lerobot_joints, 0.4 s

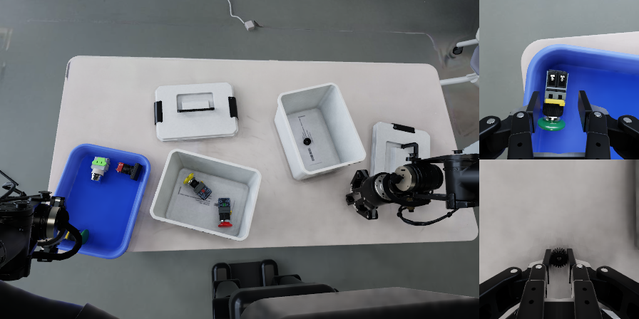R joints 90 -18 -54 86 67 -13 -16, 296 -200 17, -1 9 -100, 99 10 0, 21. L joints -87 59 65 -84 -24 5 19, 201 564 75, 2 28 -96, 100 -5 1, 43. Camera 144 194 865, 30 -8 -95, 0 -100 8
{"right_j1.pos": 89.8, "right_j2.pos": -18.5, "right_j3.pos": -53.8, "right_j4.pos": 86.2, "right_j5.pos": 66.6, "right_j6.pos": -13.1, "right_j7.pos": -15.7, "right_grip.pos": 24, "left_j1.pos": -87.0, "left_j2.pos": 59.3, "left_j3.pos": 65.1, "left_j4.pos": -83.7, "left_j5.pos": -23.9, "left_j6.pos": 4.9, "left_j7.pos": 19.2, "left_grip.pos": 49}

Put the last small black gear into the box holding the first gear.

{"right_j1.pos": 90.8, "right_j2.pos": -19.1, "right_j3.pos": -53.9, "right_j4.pos": 87.1, "right_j5.pos": 66.6, "right_j6.pos": -13.2, "right_j7.pos": -16.0, "right_grip.pos": 0, "left_j1.pos": -78.0, "left_j2.pos": 54.2, "left_j3.pos": 62.1, "left_j4.pos": -77.4, "left_j5.pos": -26.9, "left_j6.pos": 3.3, "left_j7.pos": 15.8, "left_grip.pos": 49}
